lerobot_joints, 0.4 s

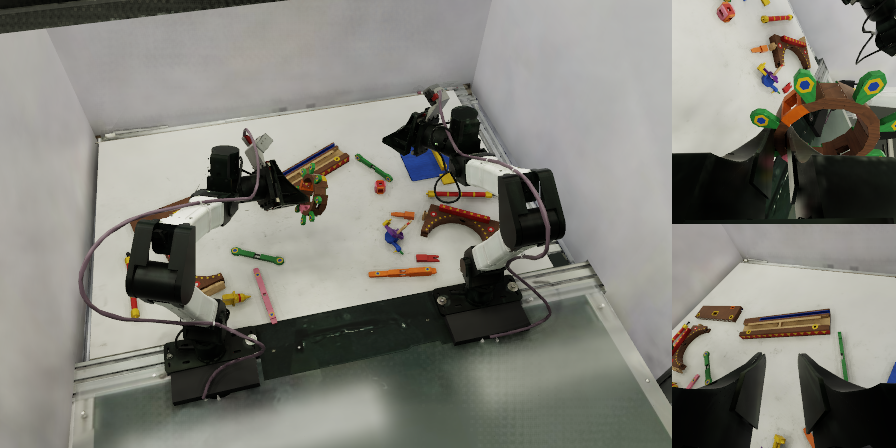R joints 0 68 33 27 -40 17, 349 -190 228, 77 64 -10, 57 -74 -36, 32. L joints -23 72 39 7 50 -33, 238 55 196, 25 -92 -29, -51 -38 77, 12. Camera -595 162 1148, 61 -14 -78, -22 -98 0
{"right_j1.pos": -0.2, "right_j2.pos": 68.3, "right_j3.pos": 33.5, "right_j4.pos": 27.4, "right_j5.pos": -40.1, "right_j6.pos": 16.8, "right_grip.pos": 38, "left_j1.pos": -22.5, "left_j2.pos": 72.4, "left_j3.pos": 38.6, "left_j4.pos": 7.4, "left_j5.pos": 50.1, "left_j6.pos": -32.8, "left_grip.pos": 14}

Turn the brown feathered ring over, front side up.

{"right_j1.pos": 13.6, "right_j2.pos": 65.4, "right_j3.pos": 26.2, "right_j4.pos": 49.9, "right_j5.pos": -61.2, "right_j6.pos": 10.7, "right_grip.pos": 37, "left_j1.pos": -15.1, "left_j2.pos": 62.2, "left_j3.pos": 27.4, "left_j4.pos": 28.7, "left_j5.pos": 64.0, "left_j6.pos": -55.0, "left_grip.pos": 0}
